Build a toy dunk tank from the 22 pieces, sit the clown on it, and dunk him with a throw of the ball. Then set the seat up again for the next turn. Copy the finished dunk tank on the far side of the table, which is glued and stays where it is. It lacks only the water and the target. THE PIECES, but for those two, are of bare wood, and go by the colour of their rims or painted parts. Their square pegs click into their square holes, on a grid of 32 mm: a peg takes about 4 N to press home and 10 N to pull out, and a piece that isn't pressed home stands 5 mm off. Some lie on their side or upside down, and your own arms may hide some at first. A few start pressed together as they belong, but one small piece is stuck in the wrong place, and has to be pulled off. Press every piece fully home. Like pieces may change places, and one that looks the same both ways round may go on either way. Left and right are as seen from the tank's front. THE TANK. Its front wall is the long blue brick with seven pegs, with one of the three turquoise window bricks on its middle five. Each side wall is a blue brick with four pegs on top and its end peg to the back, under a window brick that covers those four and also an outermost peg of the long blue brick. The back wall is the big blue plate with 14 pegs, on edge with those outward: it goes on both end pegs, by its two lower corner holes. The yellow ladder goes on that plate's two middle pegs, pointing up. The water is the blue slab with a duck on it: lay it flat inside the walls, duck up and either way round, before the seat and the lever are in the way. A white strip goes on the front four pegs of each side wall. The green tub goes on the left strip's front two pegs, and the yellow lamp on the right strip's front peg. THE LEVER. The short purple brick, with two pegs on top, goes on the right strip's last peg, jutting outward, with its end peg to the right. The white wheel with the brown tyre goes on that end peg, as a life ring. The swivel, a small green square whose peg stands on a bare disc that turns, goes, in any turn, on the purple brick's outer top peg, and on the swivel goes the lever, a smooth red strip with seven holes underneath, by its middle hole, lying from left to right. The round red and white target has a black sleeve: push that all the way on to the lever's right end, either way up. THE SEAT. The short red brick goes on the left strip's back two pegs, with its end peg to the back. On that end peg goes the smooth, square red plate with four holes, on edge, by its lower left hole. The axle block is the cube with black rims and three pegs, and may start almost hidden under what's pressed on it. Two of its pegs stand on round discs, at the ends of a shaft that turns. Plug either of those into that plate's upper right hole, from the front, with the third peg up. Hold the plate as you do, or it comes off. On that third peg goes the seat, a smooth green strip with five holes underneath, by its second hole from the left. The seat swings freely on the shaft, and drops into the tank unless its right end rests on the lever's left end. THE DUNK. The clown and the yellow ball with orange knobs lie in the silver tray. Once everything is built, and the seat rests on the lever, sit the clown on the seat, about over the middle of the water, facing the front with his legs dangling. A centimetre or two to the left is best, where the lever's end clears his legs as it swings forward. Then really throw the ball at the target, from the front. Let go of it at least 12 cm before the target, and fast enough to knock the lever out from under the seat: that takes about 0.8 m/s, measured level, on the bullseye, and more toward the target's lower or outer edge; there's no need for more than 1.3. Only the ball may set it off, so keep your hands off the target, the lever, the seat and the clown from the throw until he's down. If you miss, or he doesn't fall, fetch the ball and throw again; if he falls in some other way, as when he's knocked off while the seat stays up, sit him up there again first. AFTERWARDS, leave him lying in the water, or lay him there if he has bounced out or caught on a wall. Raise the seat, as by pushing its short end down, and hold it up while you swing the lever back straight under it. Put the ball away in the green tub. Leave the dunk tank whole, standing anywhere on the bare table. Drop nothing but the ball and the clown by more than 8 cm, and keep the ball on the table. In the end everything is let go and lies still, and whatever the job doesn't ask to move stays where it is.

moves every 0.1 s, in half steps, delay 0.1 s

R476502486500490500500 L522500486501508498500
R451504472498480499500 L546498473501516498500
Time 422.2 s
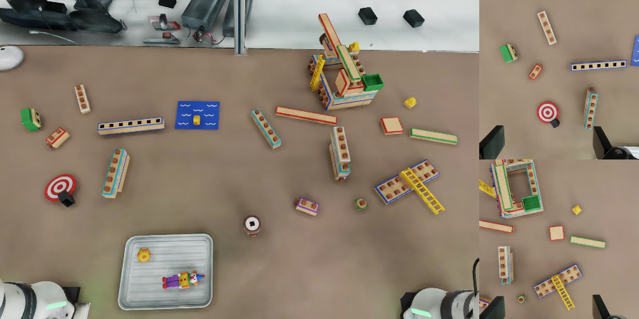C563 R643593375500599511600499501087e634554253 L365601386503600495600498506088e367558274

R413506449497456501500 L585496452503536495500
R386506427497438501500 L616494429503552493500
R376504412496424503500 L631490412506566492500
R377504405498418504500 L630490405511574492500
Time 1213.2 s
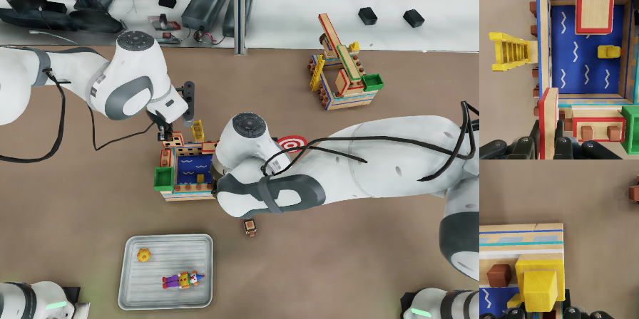C563 R483711331474597499505501400031e581582277 L450691363497600499505499400016e391563280

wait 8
L500500496
L500502491502498501490
L499504488
L499506484
L500504487
L502504487
L503502490
L504502491
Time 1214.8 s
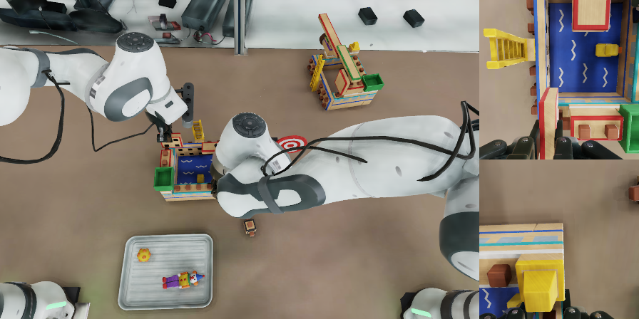C563 R483711331474597499505501400031e581582277 L449692363497600499505499400016e391563280

L503502493
L503502493
L503502493
L503502493
L503502493
L505502494
L504502495
hold
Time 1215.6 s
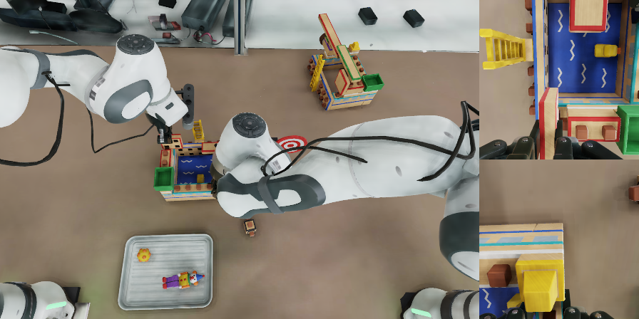C563 R483711331474597499505501400031e581582277 L450692362497600499506499400016e391563279

hold
hold
hold
R503504499 L500500496
R504508500 L500502491
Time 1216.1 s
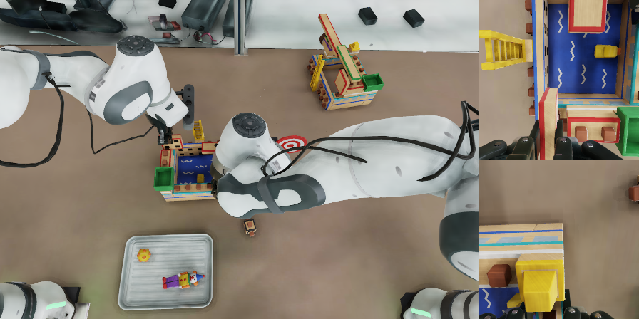C563 R483711331474597499505501400031e581582278 L450692362497600500506500400016e391563279

R504512500499500497490 L500502487499500497490
R506518501 L500502482
R506518501 L500502482
R506518501 L500502482
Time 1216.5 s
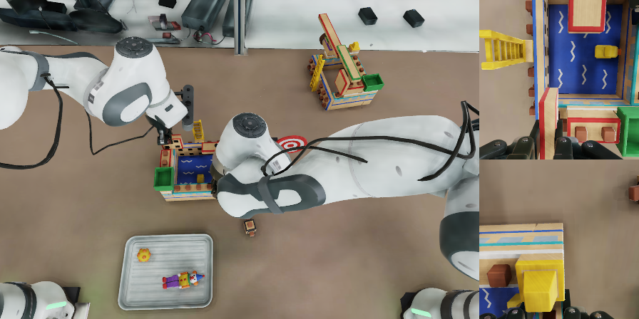C563 R483711331474596499505501400031e581582278 L450692361498600501506501400016e391563278

R506518501 L500502482
R506518501 L502502483
R506518501 L502502483
R506516501 L501504485
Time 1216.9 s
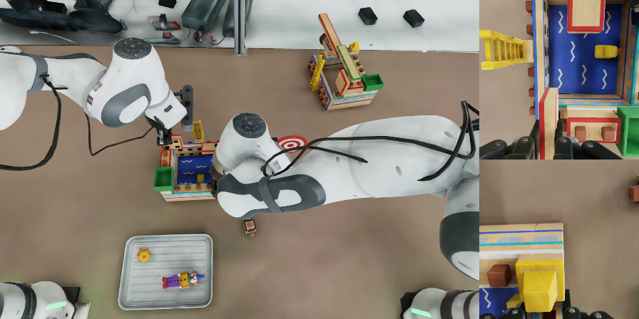C563 R483711331474596499505501400031e581582278 L450692361498600501506501400016e390562278

R506516501 L501504485
R506516501 L501504485
R506516501 L501504485
R506516501 L501504485
R506516501 L501504485
R506516501 L501502485
R506516501 L501502485
R506516501 L502502486
R505516503 L503502488
R505516503 L503502488
R505516503 L503502488
R505516503 L503502488
R505516503 L503502488
R505516503 L503502488
R505516503 L503502488
R505516503 L503502488
R505516503 L503502488
R505516503 L503502488
R505516503 L501502498
R505516503 L500500504
R505516503 L499500511498500499490
R505516503 L498500513
R505516503 L498500517
R505516503 L499502520499498497490
R505516503 L498502517
R505516503 L499502515
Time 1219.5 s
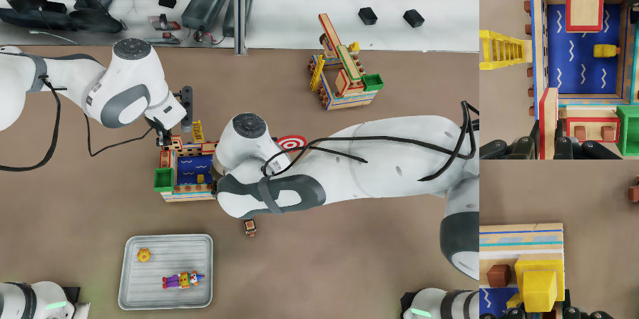C563 R483711331474596499506501400031e581582277 L449692360498600501506501400016e390562278

R505516503 L500502513
R505516503 L499502511
R505516503 L499502511
R505516503 L499502511
R505516503 L499502511
R505516503 L499502511
R505516503 L499502511
R505516503 L500502509
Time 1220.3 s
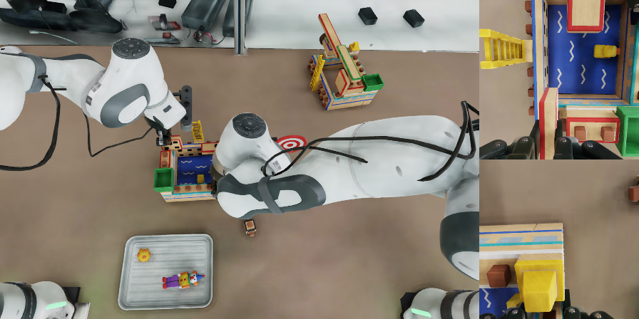C563 R483711331474596499506501400031e581582277 L449692360499600501507501400016e390562278

R505516503 L500502509
R505516503 L500502509
R505516503 L500502509
R505516503 L500502509
R505516503 L500502509
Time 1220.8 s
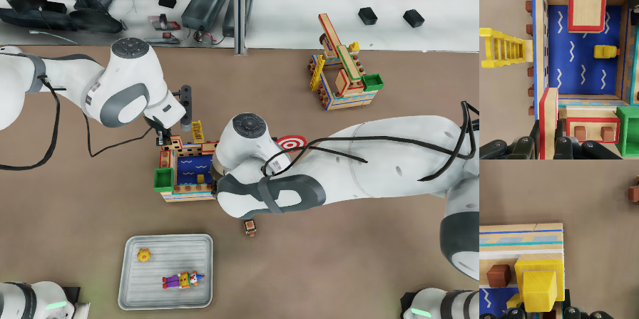C563 R483711331474596499506501400031e581582277 L449692361499600500508500400016e390562278

R505516503 L500502509
R505516503 L500502509
R505516503 L501502507
R505516503499504497490 L500502504498500499490
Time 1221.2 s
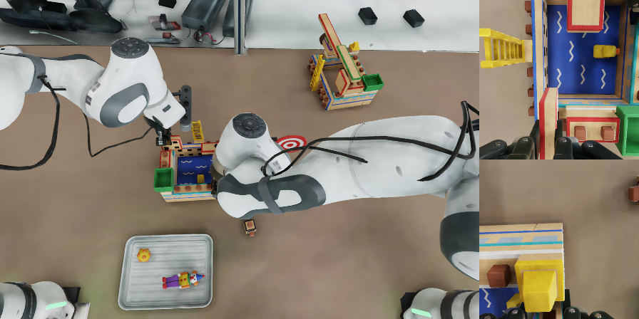C563 R483711331474596499506501400031e581582277 L449692361499600500507500400016e390562278

R505516503 L502502505
R506516505 L502500505
R506516505 L502500505
R506516505 L502500505
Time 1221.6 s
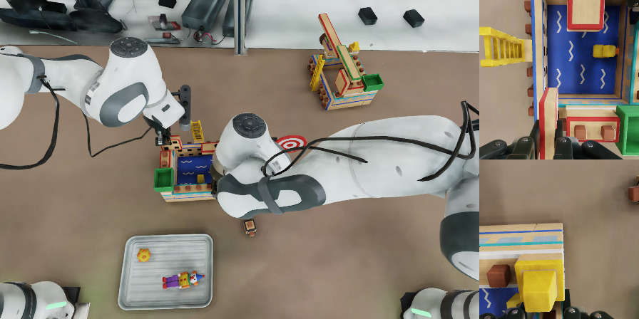C563 R483711331474596499506501400031e581582277 L449692361500600500507500400016e390562278

R506516505 L503500504
R506516505 L503500499
R506516505 L504500497
R506516505 L503500495
R506516505 L503502490
R506516505 L502502486497500501490
R506516505 L500502487
R506516505 L498500486
R506516505 L504506487
R506516505 L509512486
R506516505 L509500486
R506516505 L506490487
R506516505 L500498487
R506516505 L494504486
R506516505 L492508485
R506516505 L498510486
R506516505 L506510487
R506516505 L513510486
R506516505 L510506485
R506516505 L508500484
R506516505 L506500483
R506516505 L506500483
R506516505 L506500483
R506516505 L506500483
R507516503 L506500483
R507516503 L506500483
R507516503 L506500483
R507516503 L506500483
R507516503 L505500485
R507516503 L504500487
R506516505 L504498487
R506516505 L504498487
R507516503 L504498487
R506516505 L504498487
R506516505 L504498487
R506516505 L504498487
R507516503 L504498487
R507516503 L504498487
R506516505 L503498495
R506516505 L501498503
R506516505 L500498509
R506516505 L500498513
R506516505 L500496518498498499490
R506516505 L503496521
R506516505 L502496519
R506516505 L503496517
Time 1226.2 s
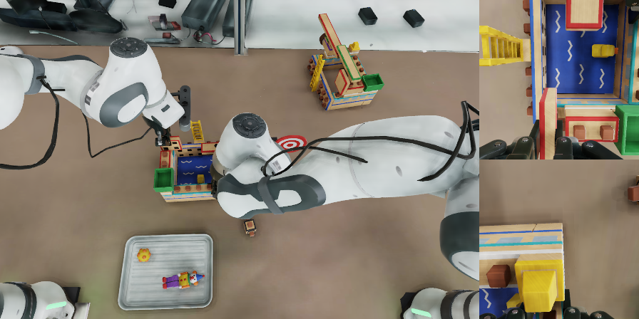C563 R483711331474596499506500400032e581582277 L449693360500600499507499400017e390562278

R506516505 L504496515
R506516505 L504496511
R506516505 L504496511
R506516505 L504496511
R506516505 L504496511
R506516505 L504496511
R506516505 L504496511
R506516505 L503498512
R506516505 L503500512
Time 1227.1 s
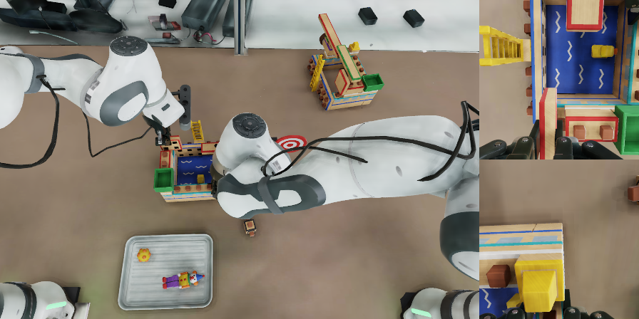C563 R483711331474596499506500400032e581582277 L449692360500600498508498400017e390562278

R506516505 L503500512
R506516505 L502500510
R506516505 L502500510
R506516505 L502500510
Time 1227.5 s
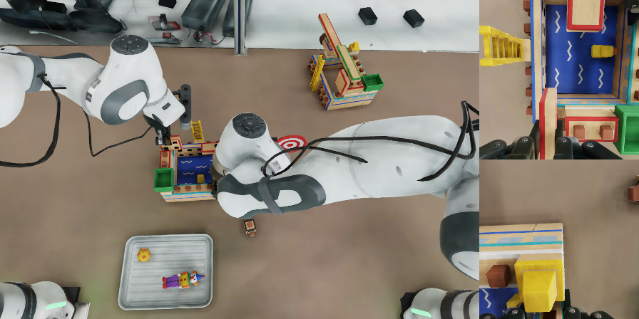C563 R483711331474596499506500400032e581582277 L449692360499600498508498400017e390562278

R506516505 L502500510
R506516505 L502500510
R506516505 L501500516
R506516505 L501500521501500498490
R506516505 L501498516
R506516505 L498500513
R506516505 L496500509
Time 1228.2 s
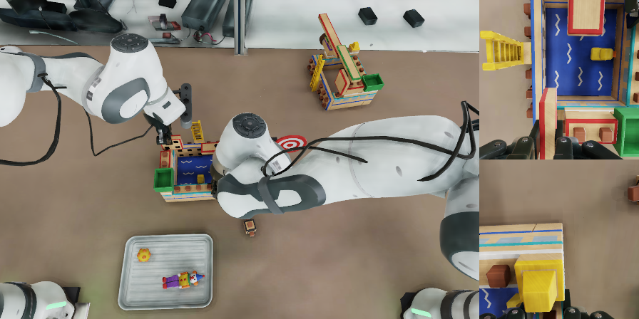C563 R483711331474596499506500400032e581582277 L450692360500600497508497400017e390563279

R506516505 L495502506
R506516505 L495502506
R506516505 L495502506
R506516505 L495502506
R506516505 L495502506
R506516505 L495502506
R506516505 L495502506
R506516505 L495502506
R506516505 L495502506
R506516505 L495502506
R506516505 L495502506
R506516505 L494500504
R506516505 L495500502
R506516505 L496500500
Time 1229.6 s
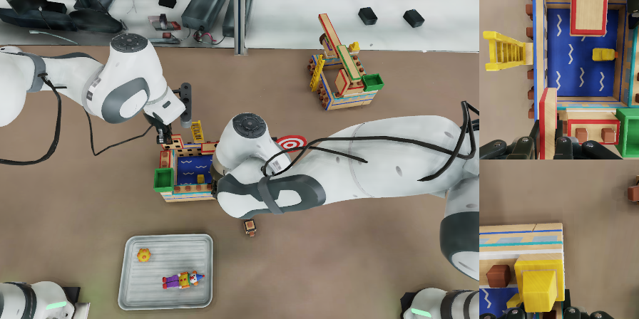C563 R483711331474596499506500400032e581582277 L450692361501600497508497400017e390563279

R506516505 L496500500
R506516505 L496500500
R506516505 L496500500
R506516505
R506516505
R506516505
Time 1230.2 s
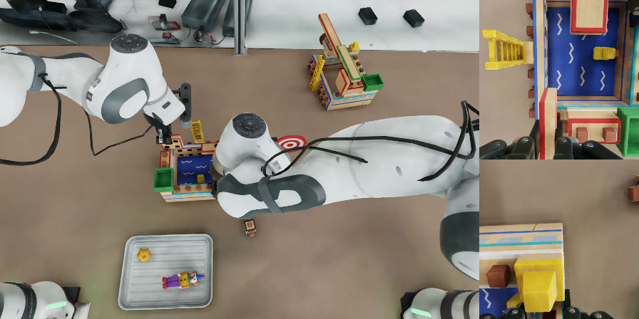C563 R483711331474596499506500400032e581582277 L449692361500600498508498400017e390563279

R506516505
R506516505
R506516505 L500498496498500499490
R505516503 L499498493
R505516503 L500498491
R505516503 L502498487
R505516503 L501498485496500498490
R505516503 L502498481
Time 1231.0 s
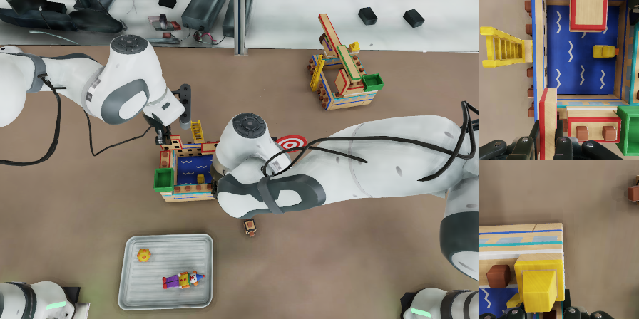C563 R483711331474596499505500400032e581582277 L449693361500600497508497400017e390563279

R505516503 L503494484
R505516503 L505490485
R505516503 L500494487
R505516503 L495500487
R505516503 L506498487
R505516503 L517496488
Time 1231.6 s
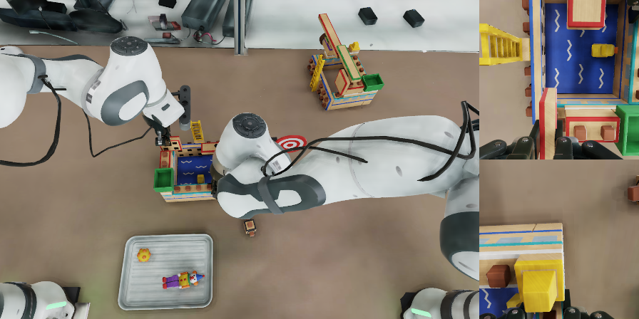C563 R483711331474596499505500400032e581582277 L448693360500600497508497400017e390563279

R505516503 L511488487
R505516503 L502482487
R505516503 L498480486
R505516503 L497486488
R505516503 L495492487
R505516503 L494500486
R505516503 L499496484
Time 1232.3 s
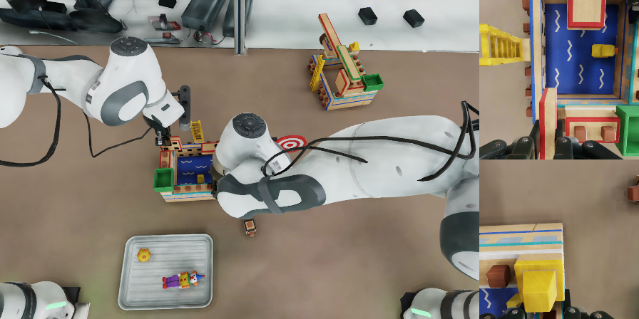C563 R483711331474596499505500400032e581582277 L448693360500600497508497400017e390563279

R505516503 L506490483
R505516503 L508488484
R505516503 L508488484
R505516503 L508488484
R505516503 L508488484
R505516503 L508488484
R505516503 L508490484
R505516503 L505492485
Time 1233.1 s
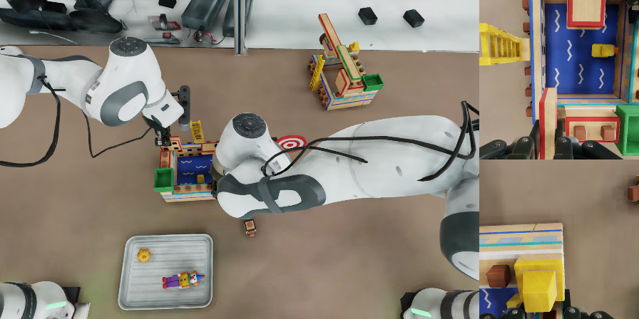C563 R483711331474596499505500400032e581582277 L449693360500600498507498400017e390563279

R505516503 L503494484
R505516503 L501498485
R505516503 L501498485
R505516503 L501498485
R505516503 L501498485
R505516503 L501498485
R505516503 L501500485
R505516503 L501500485
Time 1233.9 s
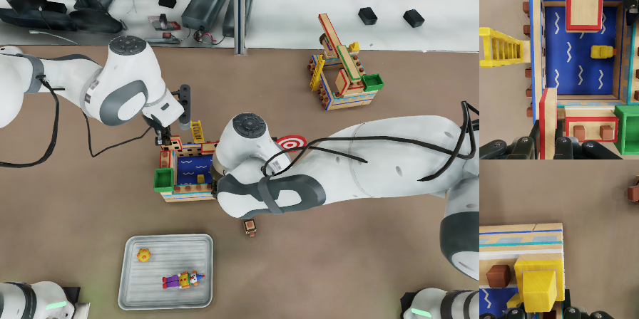C563 R483711331474597499505500400032e581582277 L449692360501600498507498400017e390562278

R505516503 L502502486
R505516503 L502502486
R505516504 L502502486
R505516504 L501502494
R505516504 L501502503
R505516504 L500502509498500499490
R505516504 L500502513
R505516504 L498502517
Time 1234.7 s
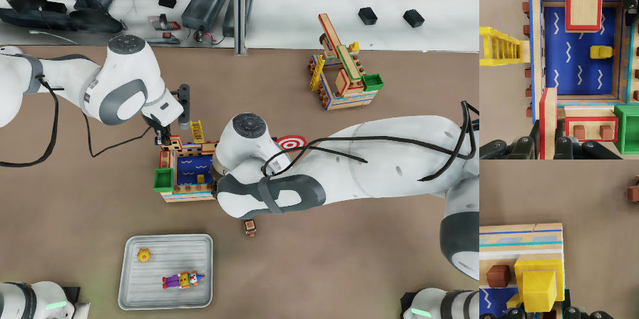C563 R483711331474597499505500400031e581582277 L449692360501600497507497400017e390562278

R505516504 L499504520
R505516504 L500504518
R505516504 L501504516
R505516504 L500504513
R505516504 L502504510
R505516504 L502504510
R505516504 L502504510
R505516504 L502504510
R505516504 L502504510
R505516504 L502504510
R505516504 L502504510
R505516504 L502504510
R505516504 L502504510
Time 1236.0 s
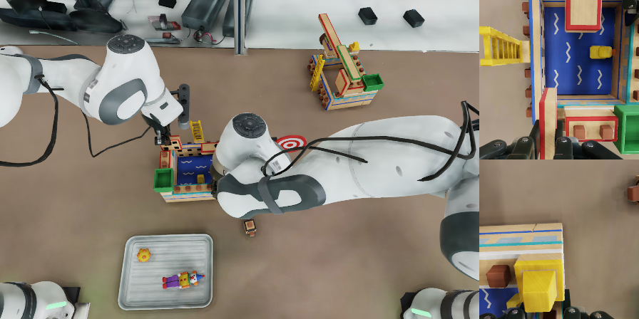C563 R483711331474597499505500400031e581582277 L449692360501600497507497400017e390562278

R505516504 L502504510
R505516504 L502504510
R505516504 L500504509
R505516504 L500502509
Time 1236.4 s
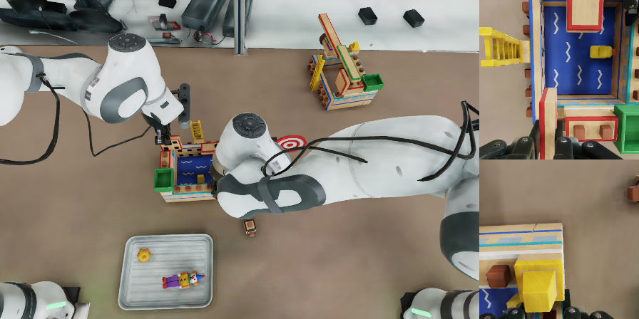C563 R483711331474597499505500400031e581582277 L449692360501600496507496400017e390563279

R505516504 L500502509
R505516504 L500502509
R505516504 L500502509
R505516504 L500502509
R505516504 L500502509
R505516504 L501502507
R505516504 L502502505
R505516504 L502502505
